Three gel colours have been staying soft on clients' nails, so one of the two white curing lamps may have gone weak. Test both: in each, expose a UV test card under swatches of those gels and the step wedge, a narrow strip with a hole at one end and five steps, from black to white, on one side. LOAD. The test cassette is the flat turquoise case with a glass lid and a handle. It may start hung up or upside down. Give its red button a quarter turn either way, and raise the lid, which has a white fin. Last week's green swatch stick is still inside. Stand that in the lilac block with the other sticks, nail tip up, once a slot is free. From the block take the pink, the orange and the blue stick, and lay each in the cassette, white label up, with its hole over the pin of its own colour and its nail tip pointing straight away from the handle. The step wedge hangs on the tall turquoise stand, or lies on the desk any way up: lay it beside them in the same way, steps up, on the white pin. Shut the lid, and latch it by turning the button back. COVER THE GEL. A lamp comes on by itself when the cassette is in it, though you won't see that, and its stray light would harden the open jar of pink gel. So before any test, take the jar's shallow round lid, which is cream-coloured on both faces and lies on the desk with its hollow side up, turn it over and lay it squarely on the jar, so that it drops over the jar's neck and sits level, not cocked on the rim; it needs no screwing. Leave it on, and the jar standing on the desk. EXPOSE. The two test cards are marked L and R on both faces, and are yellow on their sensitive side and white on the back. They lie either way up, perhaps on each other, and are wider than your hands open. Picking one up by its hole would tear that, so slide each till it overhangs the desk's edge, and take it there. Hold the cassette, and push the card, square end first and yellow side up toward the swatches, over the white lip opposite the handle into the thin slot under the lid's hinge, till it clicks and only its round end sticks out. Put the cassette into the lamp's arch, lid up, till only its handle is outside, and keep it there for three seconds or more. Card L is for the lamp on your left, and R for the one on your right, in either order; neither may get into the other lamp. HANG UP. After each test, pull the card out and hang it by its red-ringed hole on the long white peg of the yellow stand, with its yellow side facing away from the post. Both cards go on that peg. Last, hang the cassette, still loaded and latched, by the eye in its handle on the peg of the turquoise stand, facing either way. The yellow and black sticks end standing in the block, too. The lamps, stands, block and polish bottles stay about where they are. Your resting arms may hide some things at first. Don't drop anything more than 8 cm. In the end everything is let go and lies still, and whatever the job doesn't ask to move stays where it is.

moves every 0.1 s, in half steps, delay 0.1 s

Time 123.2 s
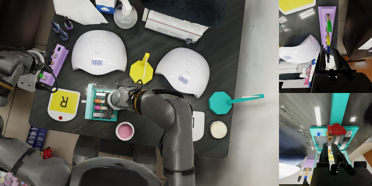C579 R496708271468595502492499400011e533626257 L448692304511594532407499537018e432635252

L503508503
L503506503
L503504503
L503502503500502500487
L502502501498500499487
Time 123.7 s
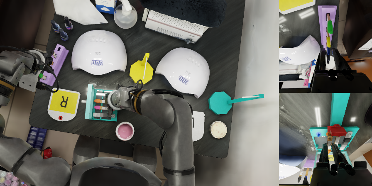C579 R496708271469595502492499400011e533626257 L448694304511594533407499537015e432635252

L502500501498500499494
hold
hold
hold
L500500500500500500506
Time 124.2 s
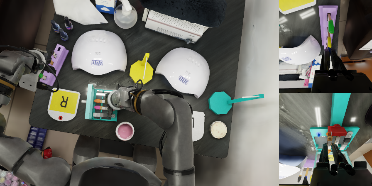C579 R496708271469595502492499400011e533626257 L449694304512594532407500537005e433635253

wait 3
L500494500
R499502502502500499500 L500488500
L500484500
R500504500 L500484500
L500484500
R500504500 L500484500
R500504500 L500484500
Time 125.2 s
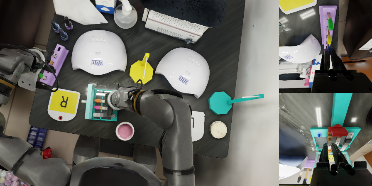C579 R496709271469595503492501400011e533626257 L449692304512594531407499538005e433635253

R500504500 L500484500
R498504499 L500484500
L499484502
R498502499 L501484502
R498502499 L504484501
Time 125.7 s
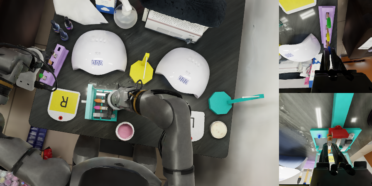C579 R496710271469595503492501400011e532627257 L448689304511594531407498537005e433633253

R498504499 L504484501
L504484501
R500502500 L504484501
L501484502
R500502500500500500506 L502488501
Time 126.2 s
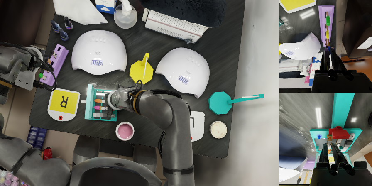C579 R496710271469595503492501400011e532627257 L448687304510594531407498537005e433633253

R500502500500500500506 L504492501
L504494501
L504496501
L506496502
L506496502
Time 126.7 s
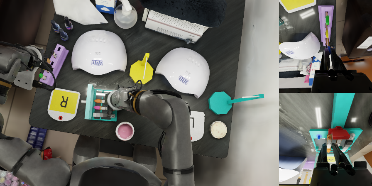C579 R496710271469595503492501400015e532627257 L448686304510594531407498537005e433632253

L502496501
hold
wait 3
R500490500 L510494494499490487500
R500480500 L519488491500482477500
R498480499 L521492491500484479500
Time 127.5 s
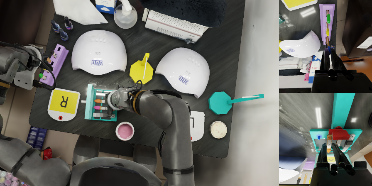C579 R496710271470595503492501400015e532627257 L449685304513594533406501534005e432632252

R498476499 L524490494500484479500
R496470499 L525490492499482475500
R498470499 L521490491498482477500
R499470502512500503500 L522488494496482476500
R500468508524500505500 L524486496497480474500
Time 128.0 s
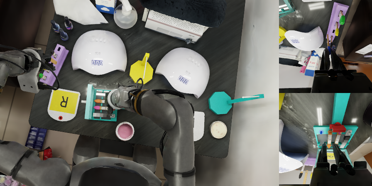C579 R496705272470595505492503400015e533623257 L452683303523591535403516520005e430632249

R499470510526500505500 L522488496496480476500
R498472508528498506505 L519488497496478476500
R501468511530498504505 L524486496494478476500
R500470508528498504500 L521488498494480478500
R499470510528498504500 L521490498492478477500
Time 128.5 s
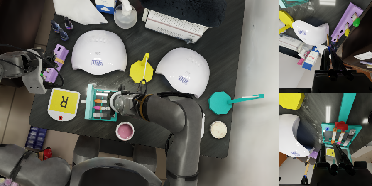C579 R498699274468592524492523403020e536618255 L456679302532587538405532505005e429631247

R501468511532498505500 L520492495490476476500
R501472511528498506500 L518492495489478478500
R502472509529498506500 L519492497488478478500
R503468511534498505500 L519492497486476477500
R504472509528498504500 L515494498487478480500
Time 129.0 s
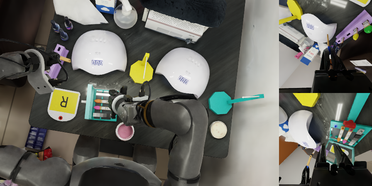C579 R498694277465584541492541409020e538615255 L460677302538584539411544490005e428631246

R504470509528498504500 L518494497485478481500
R506468510532498505500 L519496499483476481500
R506472508528498504500 L517496499485480481500
R506470508528498504500 L519496499485480481500
R508468508532498505500e512506501 L521496498481478480500
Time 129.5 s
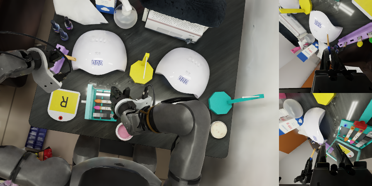C579 R500688279462570560491562422020e539614254 L463674303543582538422555470005e428631245

R507472506528498504500e512506501 L521498498482480483500
R507472506528498504500 L521498498481482480500
R505468505532498505500 L523498498479480480500
R505472504528498506500 L521498498480482482500
R508474502526498503500 L519500497480482484500
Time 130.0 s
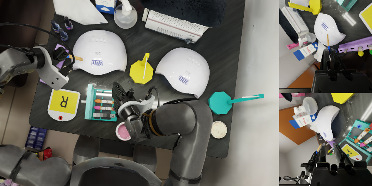C579 R501682282460554574489577437020e540615255 L467674302548581534433559454005e429631246

R508470502528498504500 L522500496478482483500
R508474502526498503500 L519500497478484483500
R504486499516498502500 L522502496474482482500
R501496496 L524504494470478479500
R499500496 L524504494467476478500
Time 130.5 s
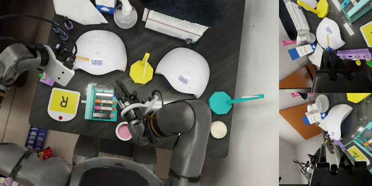C579 R503676283458537583487588454020e541617255 L471673302553580528449557435005e429632248

R499502496 L527504493465476478500
R499502496 L527506491462478479500
R499502496 L526506489462478479500
R499502496 L526506489462480479500
L524506488462478481500e506518510
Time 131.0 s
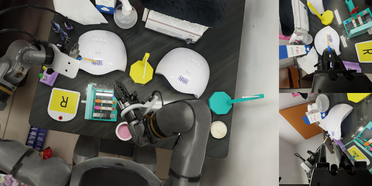C579 R503676283458537583487588454020e541617255 L477674301560578518469544416005e431634250

L523508486460480480500e506520510
L525504486462480479500
L527498487464482480500
L523504486462480481500
L521506483460482480500
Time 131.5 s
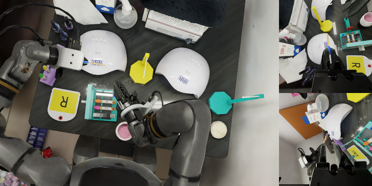C579 R503676283458537583487588454020e541618255 L482676298568573507487521403005e432637252

L521506483462482481500
L516504488473488486500
L514502487475490487500
L516502488475490487500
L516502488473490486500
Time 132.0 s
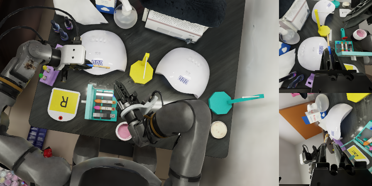C579 R503676282458537583487588454020e541618255 L485677295574567500498502400005e433638253

L516502488475490487500
L514502487477490487500
L511502489478492490500
L513500489480492490500
L513500491480492490500
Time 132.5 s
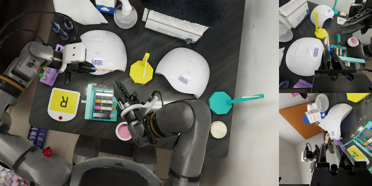C579 R503676282458537583487588454020e541618255 L487678293580560494506484402005e434640254

L511502491480492490500
L511500491482494489500
L511500491482494489500
L511500491484494491500
L511500491482494491500
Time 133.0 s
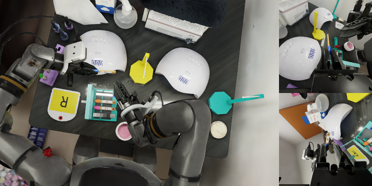C579 R503676282458537583487588454020e541618255 L489679291583555492509472404005e434641254

L511500491482494491500
L511500491480492490500
L511500491480492490500
L510498493484494491500
L507498496490496493500
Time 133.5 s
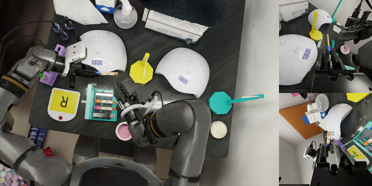C579 R503676282458537583487588454020e541618255 L491679289586550490513459410005e434642254

L505498497495498495500
L504498499
L504498499
L504498499
L502498499
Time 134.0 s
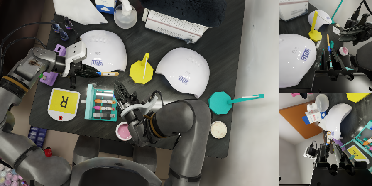C579 R503676282458537583487588454020e540618255 L491679289587548490513456411005e434642254

hold
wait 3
R496502507
R492504512
R491506516
R489504516
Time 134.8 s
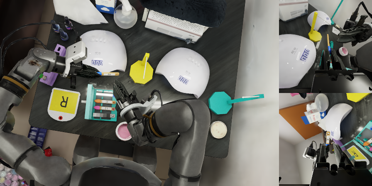C579 R502677283458538582487587453020e540618255 L492679289588547489513456411005e434643254

R490504514
R490502514
R492502512
R492502512
R495502511
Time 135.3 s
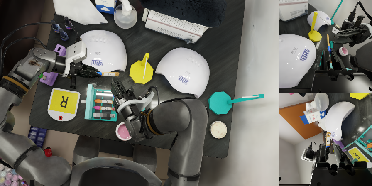C579 R500678286458538582488588453020e539619256 L492679289588547489513456411005e434643254

R495502511
R493502510
R493500509
R493500509e488494499
R493500509e488494499
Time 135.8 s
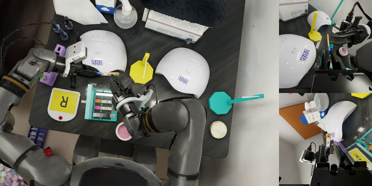C579 R499679287458538582488588453020e538620256 L492679289588547489513456411005e434643254

R497500512
R500500515
R498500514
R499500512
R500500508
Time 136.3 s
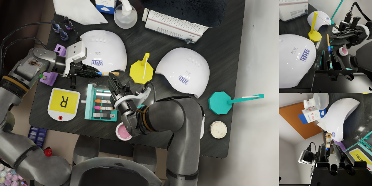C579 R498679289457538582488588453020e537620256 L492679289588547489513456411005e434643254

R500500506
R501500504500500500487
R501500504500500500487
R501500502500500500494
hold
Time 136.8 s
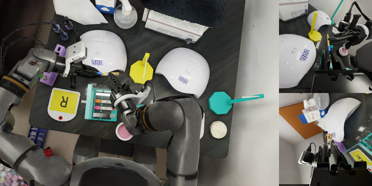C579 R498679290457538582488588453010e536620256 L492679289588547489513456411005e434643254

hold
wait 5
L500500500500500500514
L500500500500500500514
L489494501500500500509
L479488502
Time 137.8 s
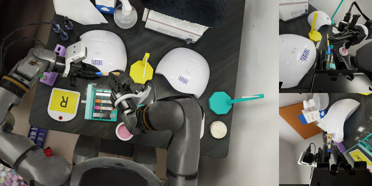C579 R498680290457538582488587453010e537620256 L491679289588547489513456411018e434642254

L479488502
L476488506
L472486505
L474490505
R510504494490502497500 L484496504
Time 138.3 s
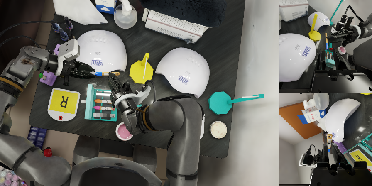C579 R498679290457538582488588453010e537619256 L487676289589545489512455412018e433641253

R520508489481504495500 L493500502
R526512482473504492500 L495500503
R523514475469502491500 L497500503
R522514473467502493500 L496500501
R517514476471502494500 L496502501
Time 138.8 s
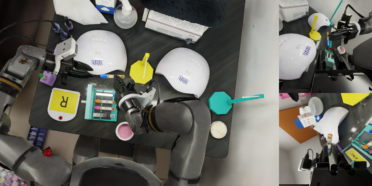C579 R502680288461550578490581443010e539615255 L486675289589545489512455412018e433641253

R516516473467502493500
R512518470463502492500
R508512479472502494500
R504518478470502496500
R504522478466502495500
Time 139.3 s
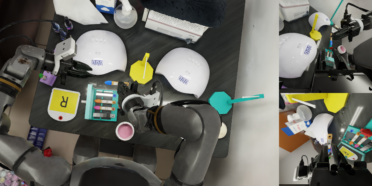C579 R505684283466570563492564424010e542610252 L486676290588546489513455411018e433640253

R499524481462502494500
R494528484462502496500
R494520490472502496500
R491522493476500497500
R490528491473500499500
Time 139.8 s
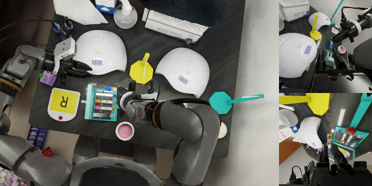C579 R505689279469585544493544410010e541609252 L485676290588546490513455411018e433640253

R488530492471500498500
R487528496473500499500
R486526498477500500500
R485524500481502501500
R487520501483502501500
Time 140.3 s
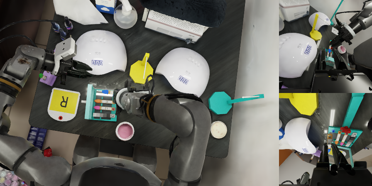C579 R502695277470592526493525403010e538613254 L485676290588546490513455411018e433640253

R490516499485500500500
R489514501487500501500
R489516501489500501500
R489514501489500501500
R491512502491500502500
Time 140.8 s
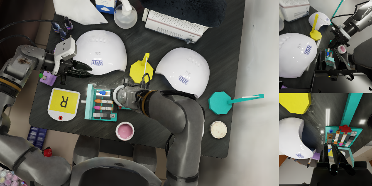C579 R500699277470594517493516402010e536617255 L485676290588546490513455411018e433640253

R491510502491500502500
R491510502491500502500
R491508502494498500500
R493508502494498500500
R496506501
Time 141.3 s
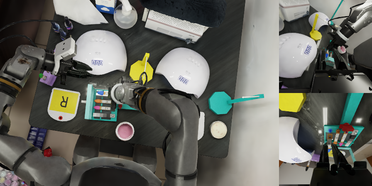C579 R498701277468594511493509401010e535620256 L485676290588546490513455411018e433640253

R496508501496500501500
R496508501494500500500
R494510500494500500500
R495508503
R495510503494500500500
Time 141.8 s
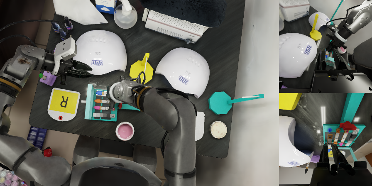C579 R497703277468594507492505400010e534622257 L485676290588546490513455411018e433640253

R495510503494498500500
R495510503494498500500
R497506503
hold
hold
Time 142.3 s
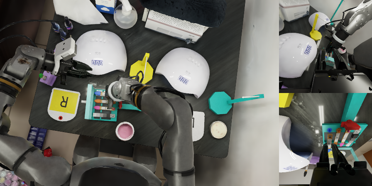C579 R496705278467594503493501400010e533624257 L485676290588546490513455411018e433640253

hold
hold
R501504498
R500508500
R500510500500502500500
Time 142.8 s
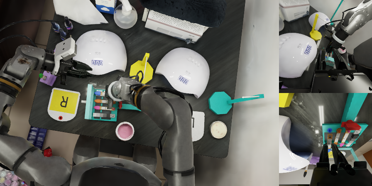C579 R496705278467594503493500400010e532625257 L485676290588546490513455411018e433640253

R499508502
R498506499
R498508501
R498510499499502502500
R499508502
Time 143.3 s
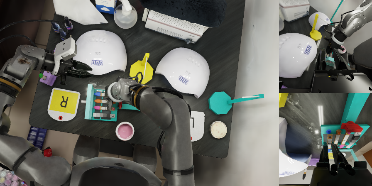C579 R495707277467594502493500400010e532626257 L485676290588546490513455411018e433640253

hold
hold
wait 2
R502502501501502498500
R503504503502504499500
R501506502
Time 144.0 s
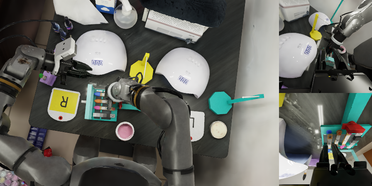C579 R495708277466594502492499400010e532627257 L485676290588546490513455411018e433640253

R502508501
R499508498
R498506499
R498506499
R498506499
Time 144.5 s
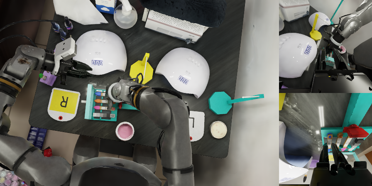C579 R496710278467594504490501400010e532629257 L485676290588546490513455411018e433640253

R498504499500500500506
R498502499500500500506
hold
hold
hold
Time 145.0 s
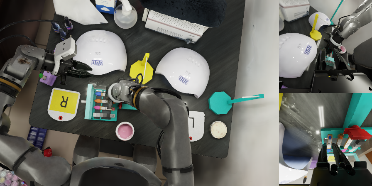C579 R496711278467594504490501401015e532629257 L485676290588546490513455411018e433640253

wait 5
R498494499 L491502493506502500500
R498490499 L483506485511506497500
R500486500 L479510480516508494500
R499488502 L488506482514508494500
R499488502 L488502482514508494500
R499488502 L487504480516508494500
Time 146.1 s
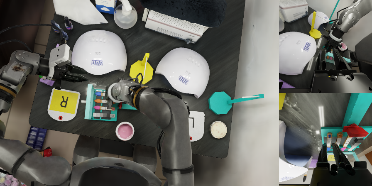C579 R496709277467594504491501400015e532628257 L482677287589545490509462408018e430641249

R499486502 L482508476516508494500
R501486502 L482506476518508495500
R500488500 L485504479516506494500
R500486500 L485506479516506494500
R499484502 L486508477516508494500
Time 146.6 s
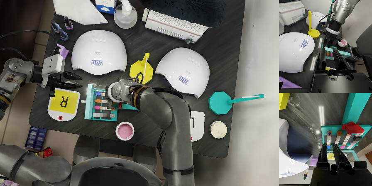C579 R496707277468594504491501400015e532626257 L478679282590543492504473404018e427640245

R499482502 L484510477518508495500
R499482502 L482510474518508495500
R500486500 L487508480514506496500
R496488501496504507505 L489510478514506496500
R494490500494506513505 L491516475514506496500
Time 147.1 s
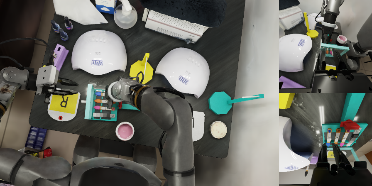C579 R496705278468594505491502400015e532624257 L475681278591540492499483401018e426640242

R492490500493508519500 L487522472516506496500
R490492497492510521500 L487524472516504496500
R491494495494506515500 L489518480511504499500
R488492497493508519500 L493522481509502498500
R487490496492510523500 L495528482509502498500
